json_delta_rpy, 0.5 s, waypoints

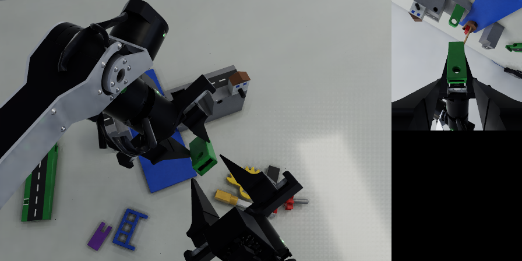R 224 -46 231, 92 22 -32, -35 84 -42, 50. L 284 -39 196, -17 -52 -84, -34 83 -44, 32. Camera 109 2 636, 41 -9 -91, -22 -98 0

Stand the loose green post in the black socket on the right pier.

{"right": {"position": {"x": 13.7, "y": 2.5, "z": -6.5}, "rotation": {"roll": -0.6, "pitch": 0.2, "yaw": 0.0}, "grip": 0.56}, "left": {"position": {"x": -0.1, "y": 0.1, "z": -0.1}, "rotation": {"roll": 0.1, "pitch": 0.0, "yaw": 0.0}, "grip": 0.00}}
